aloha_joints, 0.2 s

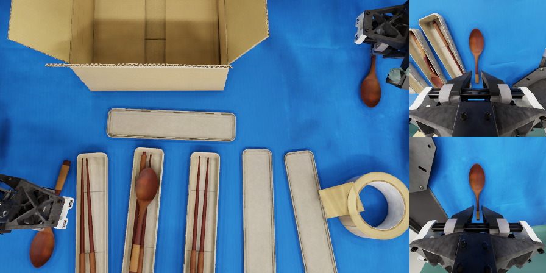R joints -48 -10 55 0 44 -130, 170 -323 39, 3 2 -100, 15 99 3, 17. L joints -30 -12 53 0 44 71, -118 264 51, -3 -6 -100, 19 98 -7, 22. Camera -135 12 681, 21 -2 -98, 1 -100 2
[-0.527, -0.203, 0.930, 0.000, 0.767, 1.232, 0.37, -0.835, -0.178, 0.956, 0.001, 0.761, -2.264, 0.28]

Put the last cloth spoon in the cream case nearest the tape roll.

[-0.536, -0.113, 0.927, 0.003, 0.712, 1.214, 0.35, -0.834, -0.105, 0.954, 0.000, 0.721, -2.271, 0.28]
